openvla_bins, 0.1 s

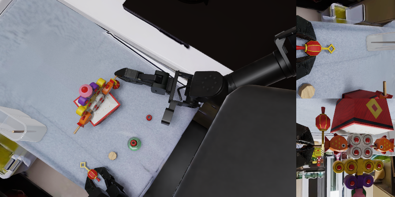R -97 -82 843, -97 -24 8, -3 -23 -97, 3. L -185 257 878, -57 -35 74, 66 -73 17, 30. Camera 926, 0 -22 -97

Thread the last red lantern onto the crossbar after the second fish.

128 128 128 128 128 128 0 128 126 121 128 128 128 0
